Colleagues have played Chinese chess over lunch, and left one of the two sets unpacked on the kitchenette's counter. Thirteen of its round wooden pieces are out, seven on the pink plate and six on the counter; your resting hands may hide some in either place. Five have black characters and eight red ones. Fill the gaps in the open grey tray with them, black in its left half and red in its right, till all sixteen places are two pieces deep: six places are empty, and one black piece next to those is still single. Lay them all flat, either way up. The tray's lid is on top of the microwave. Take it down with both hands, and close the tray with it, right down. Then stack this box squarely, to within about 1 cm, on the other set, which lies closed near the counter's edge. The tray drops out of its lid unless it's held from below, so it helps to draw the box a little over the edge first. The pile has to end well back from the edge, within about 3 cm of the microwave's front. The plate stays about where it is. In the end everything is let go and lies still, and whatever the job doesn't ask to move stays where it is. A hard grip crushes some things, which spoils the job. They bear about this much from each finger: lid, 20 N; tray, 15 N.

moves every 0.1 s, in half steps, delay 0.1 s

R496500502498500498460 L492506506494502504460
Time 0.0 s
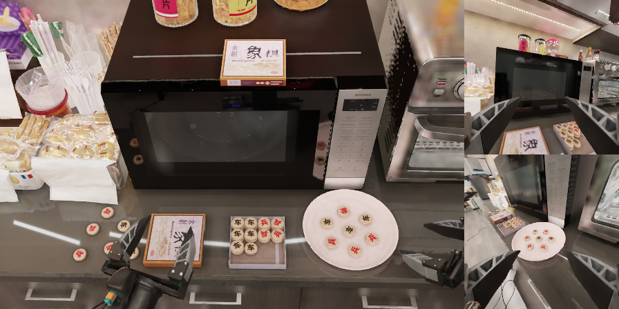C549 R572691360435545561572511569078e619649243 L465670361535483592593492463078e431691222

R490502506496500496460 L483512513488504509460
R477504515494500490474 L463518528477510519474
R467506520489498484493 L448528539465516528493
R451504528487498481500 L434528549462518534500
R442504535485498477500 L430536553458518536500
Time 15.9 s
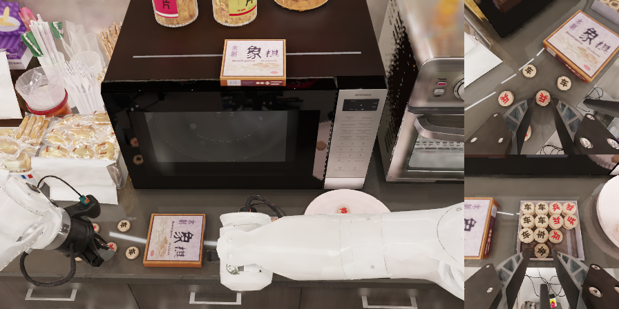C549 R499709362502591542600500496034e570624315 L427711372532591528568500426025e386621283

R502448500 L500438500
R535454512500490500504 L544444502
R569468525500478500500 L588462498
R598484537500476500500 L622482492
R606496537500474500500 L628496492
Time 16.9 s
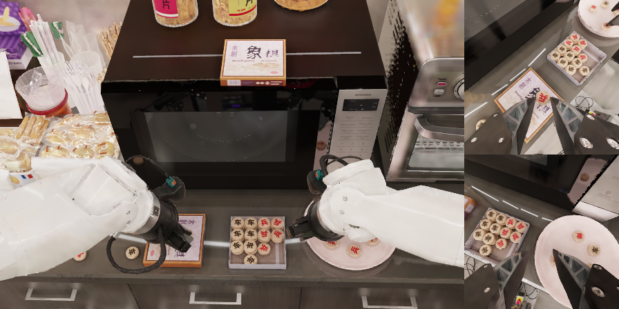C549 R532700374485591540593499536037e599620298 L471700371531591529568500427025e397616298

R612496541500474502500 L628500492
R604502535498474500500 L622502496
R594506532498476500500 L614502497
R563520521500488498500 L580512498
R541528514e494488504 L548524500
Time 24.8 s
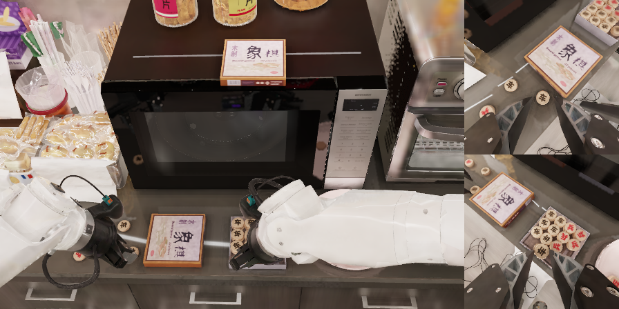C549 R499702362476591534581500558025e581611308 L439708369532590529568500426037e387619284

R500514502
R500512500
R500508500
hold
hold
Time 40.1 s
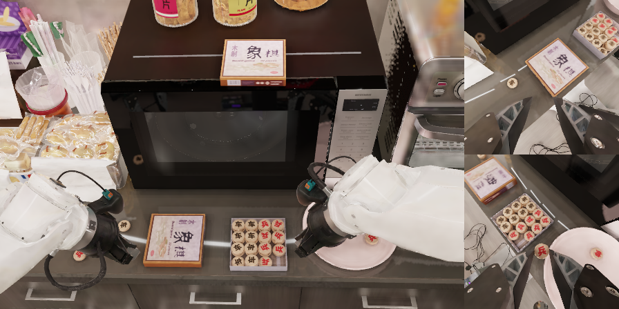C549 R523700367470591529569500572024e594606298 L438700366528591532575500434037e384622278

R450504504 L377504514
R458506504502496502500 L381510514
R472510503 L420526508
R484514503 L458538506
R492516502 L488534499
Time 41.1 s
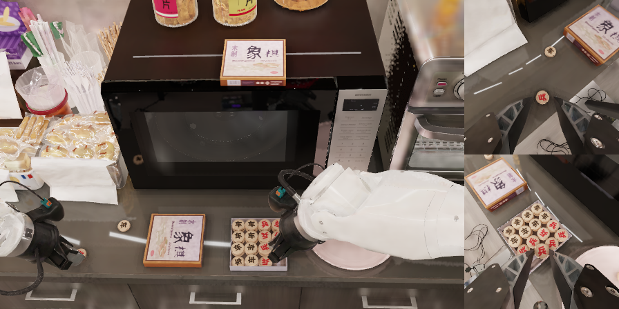C549 R512705368468590528567500574024e587609304 L412708369528591532576500435037e382625273

hold
hold
R504500496
R506500492
R506502494
R502502498
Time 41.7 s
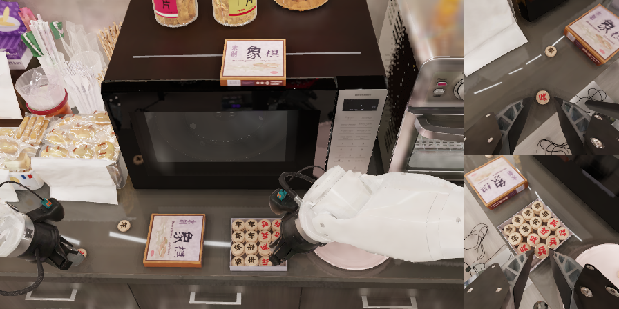C549 R513705367468591528567500574024e588609304 L412708369528591532576500435037e382625273

R502504500 L500506500
R500506500 L498512500
R500508498 L498514500
R500508500 L498512500
R500506502 L500510500
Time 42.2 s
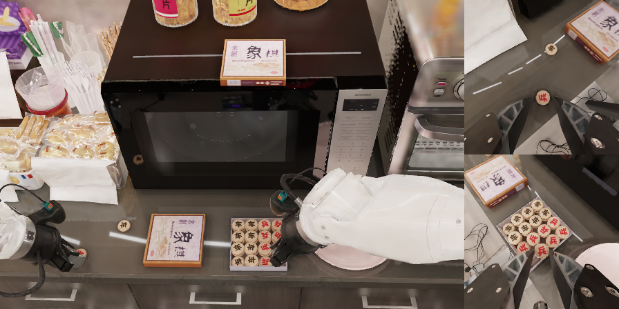C549 R513706367468590528567500574024e588609304 L412710369528590532576500435037e382625273

R500506506 L498508500
R500502506 L498504500500498500484
L498502500500498500484
R500500500500500500514 L500502498500500500490
hold
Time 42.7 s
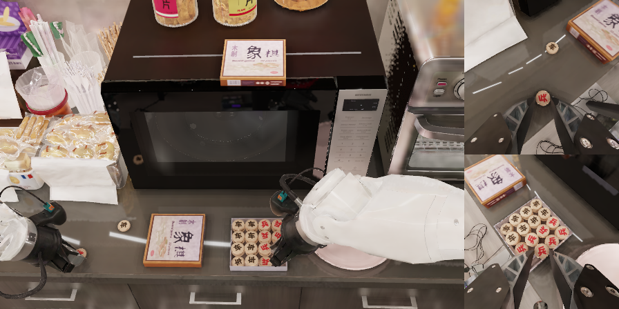C549 R513707367469590529567500574026e588610304 L412712369527590533576500436025e382625274

R500490500 L500490498
R500480500500500500492 L500480498
R500472500498500500491 L500454502500500500507
R500470500498500500494 L502434504
R513470511500502502509 L546442504
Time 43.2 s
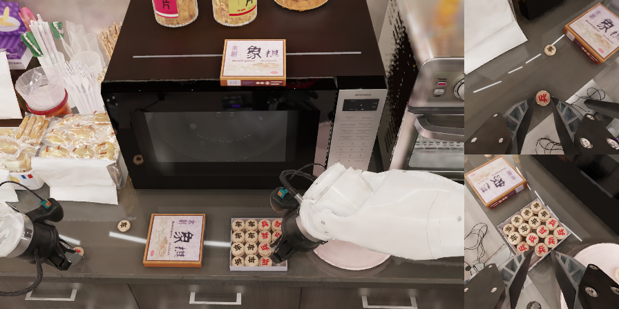C549 R513704367469591528567500574029e588608304 L412708368527591531576499435025e381625272

R527474519502502502509 L592464496
R545484530502504500506 L628484488
R556496531 L634492490
R562500537500506500500 L635498486
R562498537500508500500 L631498486
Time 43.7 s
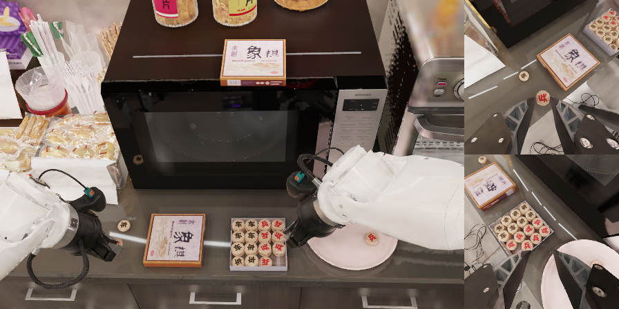C549 R522700373469591529568500574038e591607301 L437700367527591533577500436025e384622277

R564498537500506500500 L633500486
R564500537500506500500 L632500488
R564500539500506500500 L634498488
R562500537500506500500 L632498488
R560502535 L632498488
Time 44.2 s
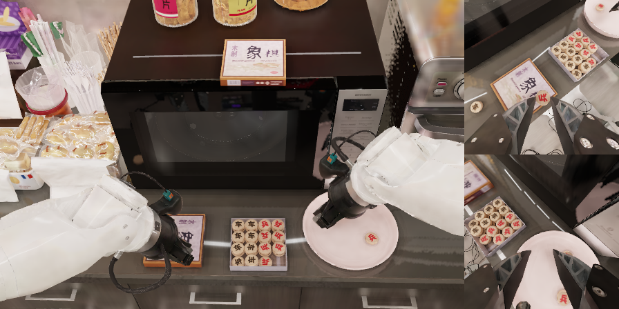C549 R537699382470591530571500571038e593608300 L470700364527591532577500436025e394619294

R556504531500506500500 L630498490
R545510526 L624498490
R535516520 L618498492
R519520511 L582512496
R508522504 L552522500e539524528
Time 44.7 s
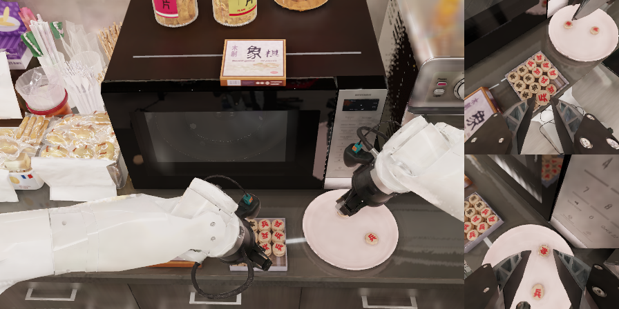C549 R548702389471591531573500569038e593610300 L502700361528591532576500435025e412617311

R502520500 L520524503e517528513
R502518500 L510516502
R502514502 L500510506
R502512502 L500508502
R502508502 L500506502
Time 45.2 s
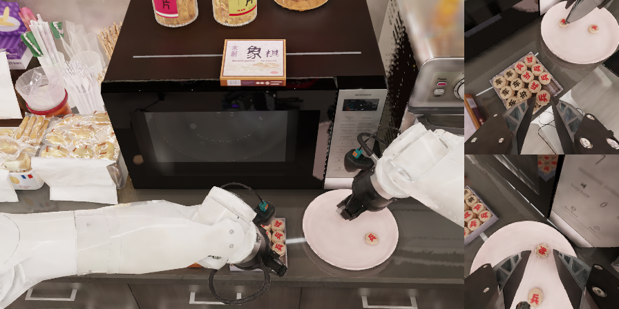C549 R548706389471591530573500569038e593612301 L506705361527591532576500435025e417621315

hold
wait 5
L500502500
L502504498
R500506500 L502506498
R500512500 L500506498
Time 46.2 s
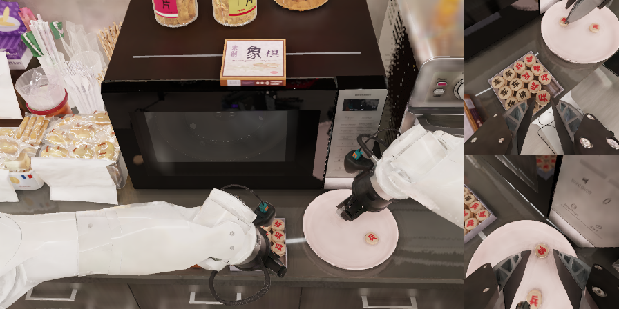C549 R548707389471591531573500569038e593613302 L506706361528591532576500435025e417621315

R500514498 L498506500
R500512498 L500508500
R500510500 L498506500
R500508500 L498506500
R500504500500500500483
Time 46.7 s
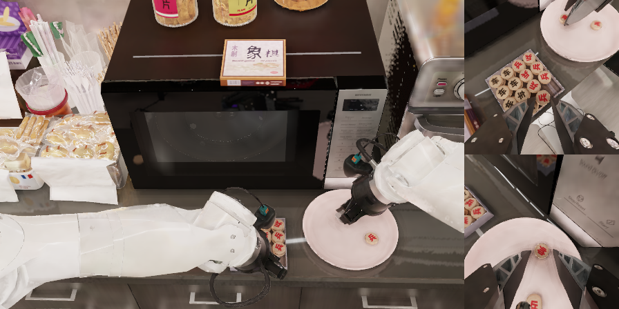C549 R548710389471591531573500569038e592614302 L506708361528591532576500435025e417622315

R500502500500500500483
R500500500500500500490 L498500500500498500514
hold
R500490500 L498490498500500500496
R500480500 L500480498500500500492
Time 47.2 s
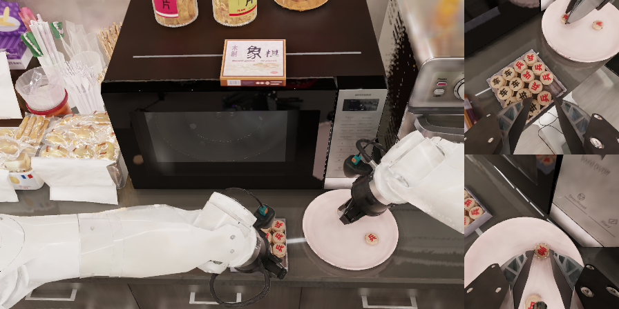C549 R548710389471591531573500568025e592614302 L506708361527591532577500436035e417622315

R500468498500500500507 L492460502
R498462496 L484446507
R485458489 L443460523502502500510
R471456479 L407484532502506500510
R448472462 L382498540500504500505
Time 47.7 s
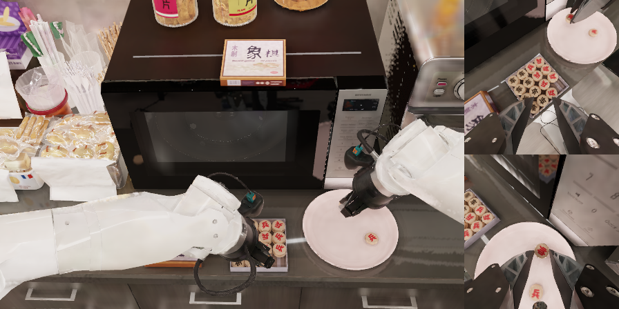C549 R547702388472591531573499568025e593610300 L498700363528590532575500434035e411618310

R434488451 L384498540
R427498441 L380498544500502500500
R427496443 L382498542500504500500
R427496443 L380498544500502500500
R427496441 L380498544502502500500
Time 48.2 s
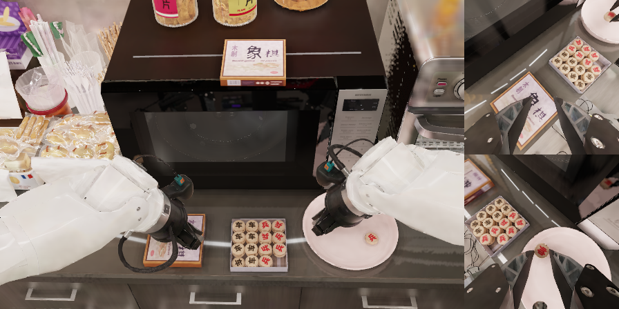C549 R532700376472591531574499568025e595608298 L469700373530591530571499430037e396621298

R427496441 L378498544502502502500
R427496443 L378498542500502500500
R438498453 L388502541500504500500
R446502459 L390510539
R463510472 L431524525
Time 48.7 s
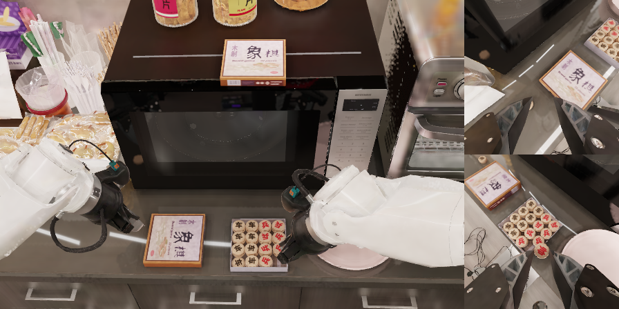C549 R517700364472591531574499568025e592607300 L439701383531591528568499427037e392620292

R475516479 L465536516
R490518490 L492534504
R494518492e502518506 L496522502
R498514496e504518504 L502510504
R498510498 L502510502
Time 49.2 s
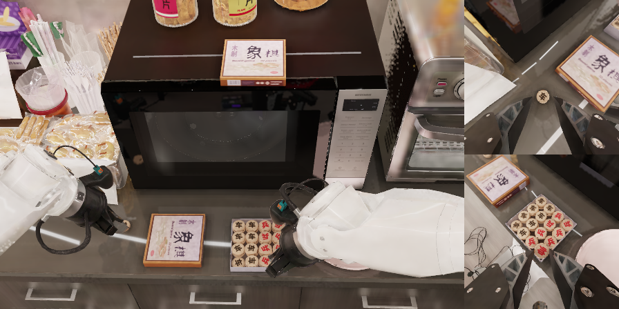C549 R512704360472591531573500568025e591608302 L432707385531591529569500427037e392622294

L500506502
hold
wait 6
R502500498
R504502498
R502506496 L500506500
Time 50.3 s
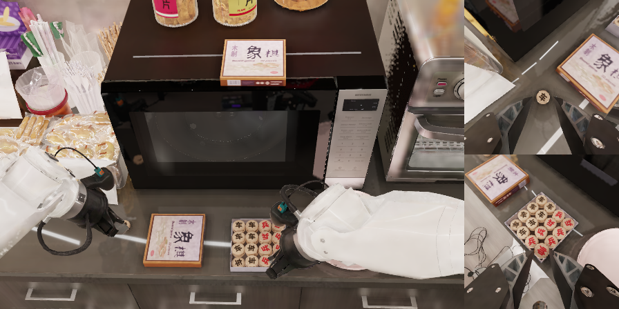C549 R513705360471591531573500568025e591610302 L432708385531591529569500427037e393622294

R500508496 L500512500
R502510494 L500514500
R502510496 L500512500
R500508496 L500510500
R500508496 L500508500
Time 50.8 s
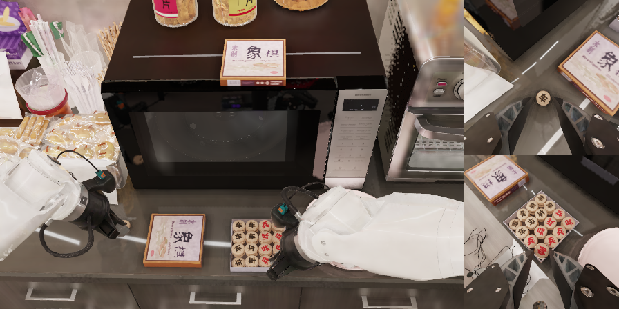C549 R513706360471591531573500568025e592610302 L432711386531591529569500427037e393623295

R500506496 L500504500500502500483
R502504498 L500502500500502500483
R502502498500500500514 L498502498500500500491
R502502498
R500494496500500500496 L500492498
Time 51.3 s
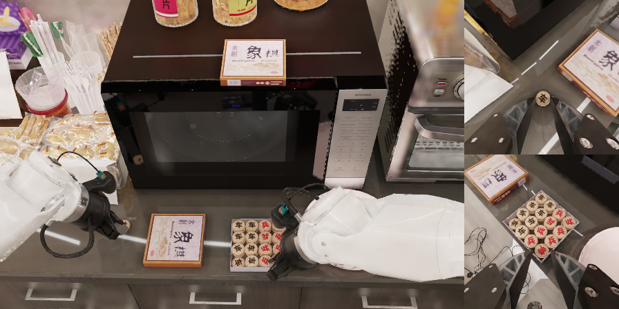C549 R513707360471590531573500568033e592610302 L432712386531591529568500427025e393623295

R500482496500500500491 L500482498
R506468500498500500495 L500456500
R510458504 L500438500
R539468512500500500510 L539446486
R565482519502500500510 L581464468
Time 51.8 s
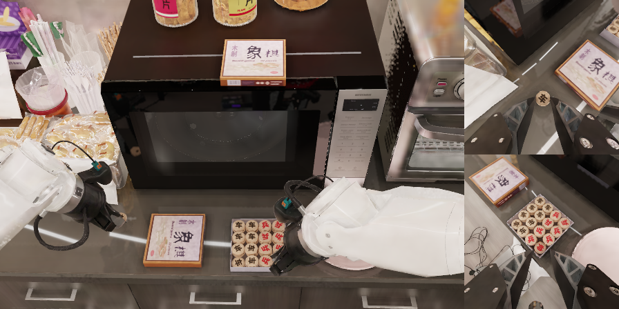C549 R515701360471591530573500569030e594608299 L433703385530591529569500427025e392620293

R589496524500502500506 L614482455
R597500525 L620490452
R601500529 L624500448
R601498527 L626500448
R601498527 L624498448
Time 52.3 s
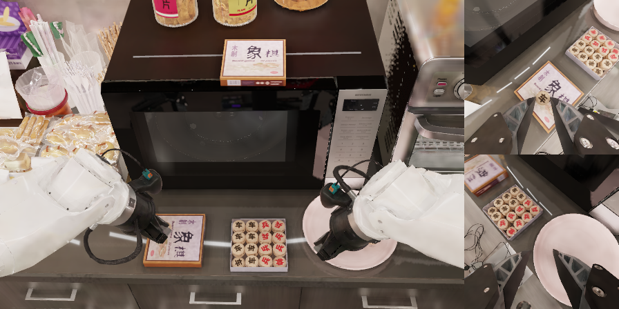C549 R536700366471591530572500569037e603609291 L460700375530590530569500428025e393620295

R601500525 L622498446
R587504524 L616500450
R577510520 L610502455
R549518512 L577512468
R528526507 L549522478
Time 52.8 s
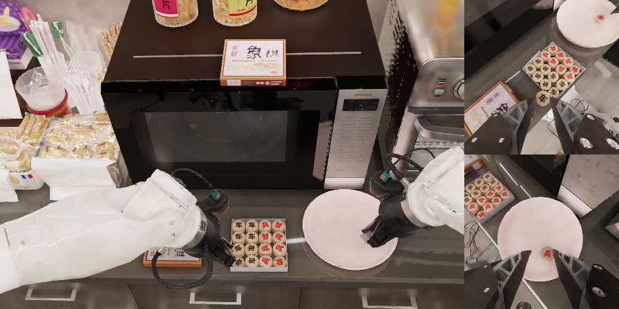C549 R557701372471591531573500569037e607611285 L489700363531591529569500427025e402620304

R508526500 L520524491e519488513
R504522500 L508520494e512484507
R500516500 L498510500
R502512500 L500508502
R502506500 L500506502
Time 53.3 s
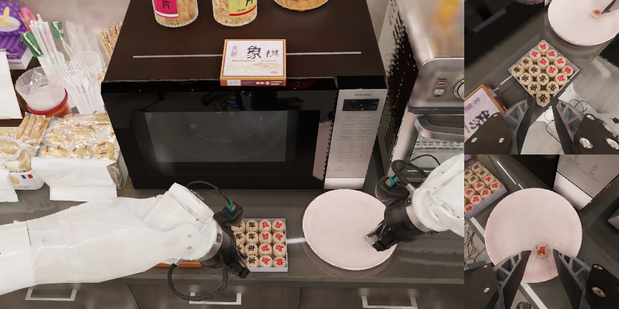C549 R560706372471591530573500568037e607612286 L493705361531591529568500427025e406619307

hold
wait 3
L500502498
L500504496
R500508500 L500506496
R500514500 L500506498
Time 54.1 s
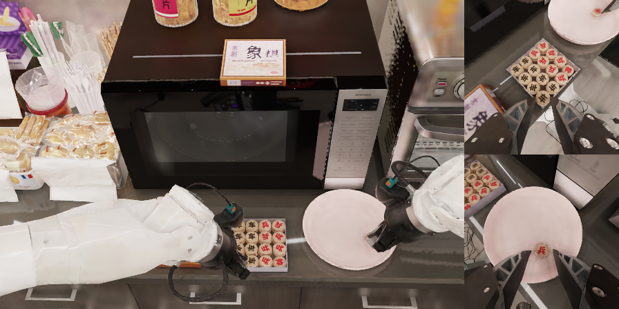C549 R560706372471591531573500568037e607613286 L493706361531590529568500427025e406620307

R500516500 L500508500e506488502
R500512500 L500508500e506486504
R500510500 L498506500
R500508500 L500504500
R500504500500500500484
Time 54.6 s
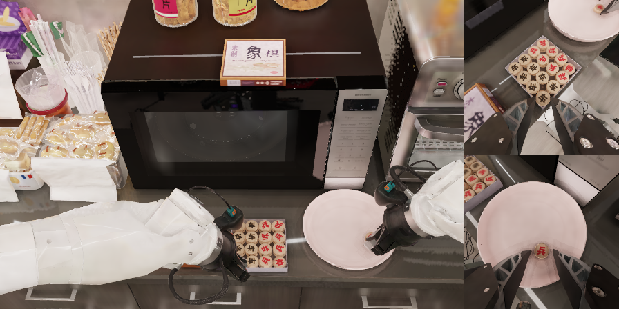C549 R560710372471591531573500568037e607614287 L493708361531591529568500427025e407618308

R500502500500500500483
R500500500500500500490 L500500500500500500514
hold
R500490500 L500490498500500500496e502482498
R500480498 L498482498500500500492e502478496
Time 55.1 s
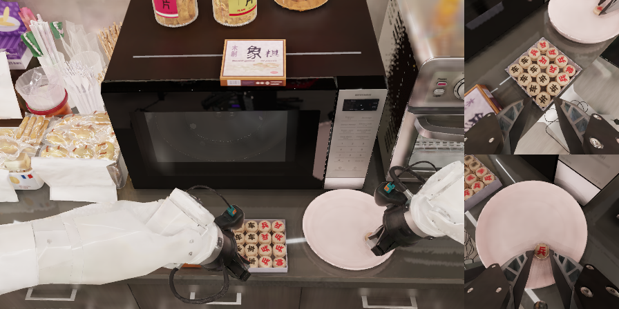C549 R560710372471591531573500568024e607614287 L493708361531590529568500427034e407618308

R496458498 L500456500
R494444498 L500438500
R455452490 L497406512508502494500
R415468478 L493386518513502487500
R384486467e487502519 L487372523517502481472
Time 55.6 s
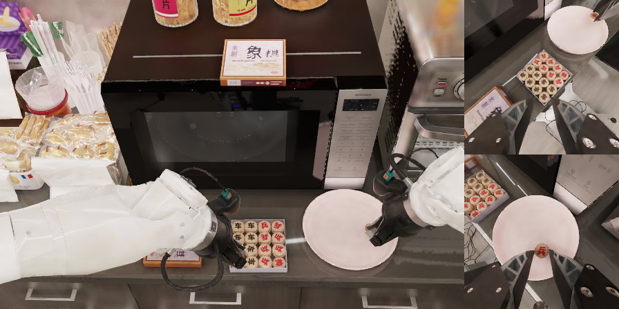C549 R555701371472591531574499567024e607610286 L492693362534589531568500427028e404611303

R378492468e479504529 L487370521517502481472
R374498464 L485368523517500481485
R376498464 L487368523517502481500
R382500468 L483368525517502481500
R390500469 L483366527517500481500
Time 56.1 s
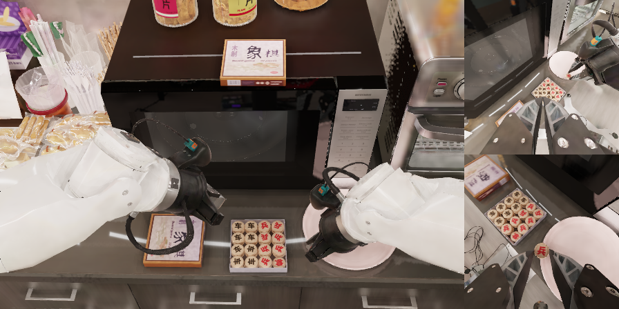C549 R527700364472591531574500567024e600610294 L488660367548577542566500425000e394608291

R421510476 L484368533519500481500
R447518482 L484372537519502479500
R478522491 L483398563515500483500
R490516494 L486418589512498489500
R498512500 L495456604506498494500
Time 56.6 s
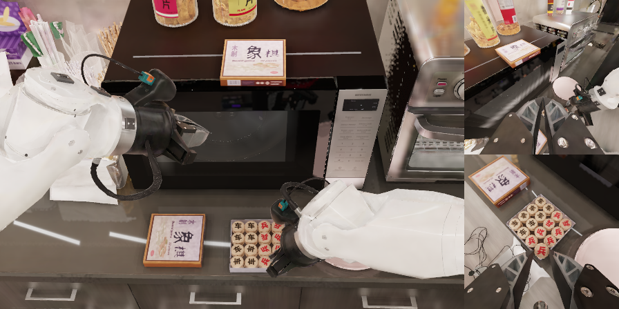C549 R513703360471591531573500568024e593611301 L485631379559562551565500424000e393606288

R500512500 L497478614
R500506500 L496498618e567474561
L494500620e577480562
L491500611
L493500600
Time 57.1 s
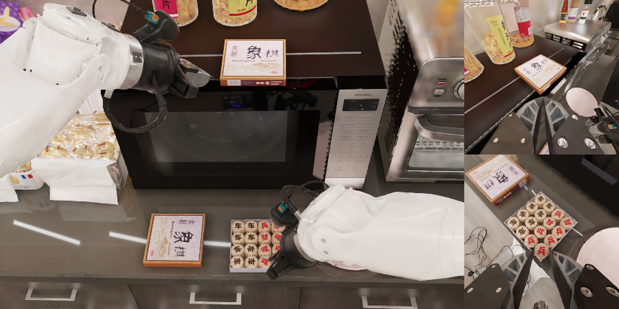C549 R513705360471591531573500568024e592612301 L485627404561560552565500424000e407601302

L493498570
L494496546
L495494522
L498498508
hold
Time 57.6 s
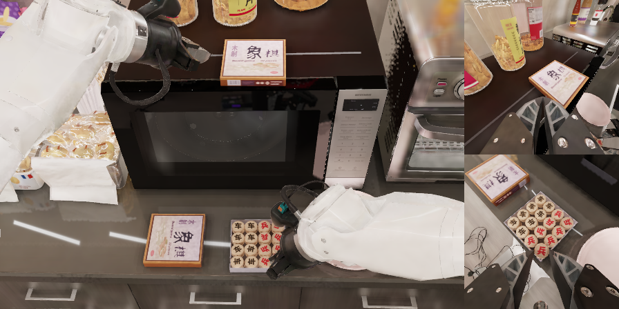C549 R513705360471591531573500568024e592612301 L485628420560560553566500425000e420601311

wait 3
R500502498
R500504496
R500506496
R500508496
R502510498
R502510498
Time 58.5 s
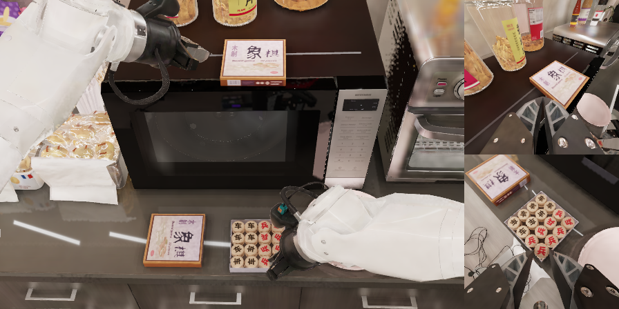C549 R512706360471591531573500568024e592612302 L484627420560560553566500425000e420601311

R500508498
R500506500
R502506500
R502504500
R502502500500500500504
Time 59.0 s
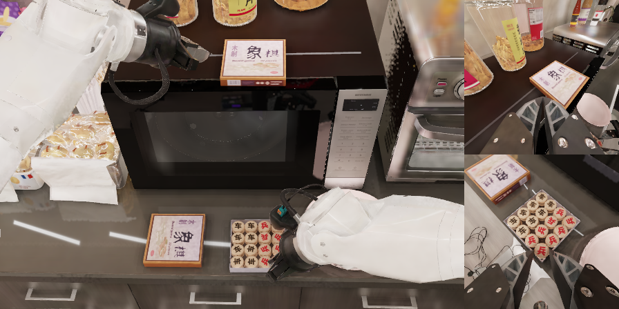C549 R512707360471591530573500569024e592612302 L484627420560560553566500425000e420601311

hold
R502492500
R502482500
R500458500
R498438500
